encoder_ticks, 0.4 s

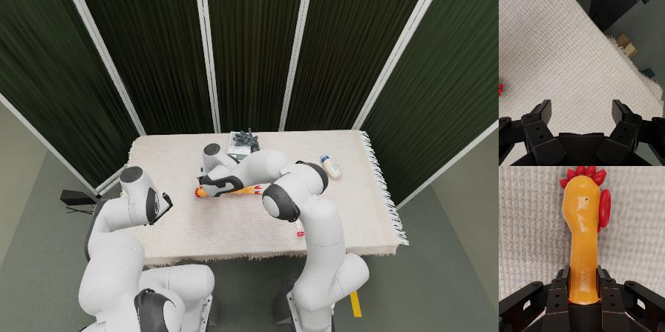R joints 24 36 15 -106 -14 140 -95, 499 149 43, 0 0 -100, 99 14 0, 26. L joints 5 -40 19 -166 15 127 97, 286 369 208, 0 0 -100, -76 65 0, 71. Camera -148 38 1245, 54 -4 -84, -3 -100 3
2324,2461,2220,839,1885,3645,962,26,2108,1597,2268,157,2219,3493,3152,71

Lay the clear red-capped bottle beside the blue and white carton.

2324,2458,2221,834,1886,3646,962,58,2108,1597,2268,157,2219,3493,3152,71
